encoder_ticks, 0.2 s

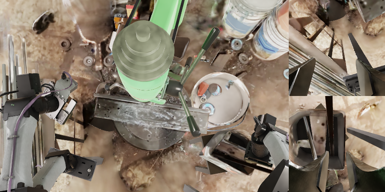R joints -11 111 60 -53 31 93, 242 -416 -11, -30 -47 -83, -95 22 22, 32. L joints 26 66 53 -61 18 46, 199 376 133, 38 -16 -91, -38 -92 0, 75. Camera 119 24 965, 25 8 -96, 29 -96 0
1919,3311,2725,1450,2405,3101,32,2347,2793,2651,1352,2258,2574,75

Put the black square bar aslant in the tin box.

1942,3277,2789,1375,2384,3135,32,2347,2793,2651,1352,2258,2574,76
